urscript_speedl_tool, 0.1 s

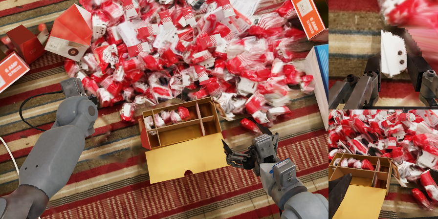R 196 1100 232, -35 58 73, 91 1 42, 101. L -255 1310 377, -12 91 39, 94 -1 33, 30. Camera 1328, 0 97 26, 100 0 0

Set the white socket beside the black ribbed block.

speedl(in_tool([0.000, 0.000, 0.000, 0.00, 0.00, 0.00]), a=5) # right
rq_move(0) # right
speedl(in_tool([0.024, -0.014, -0.056, 0.00, 0.00, 0.00]), a=5) # left
rq_move(255) # left
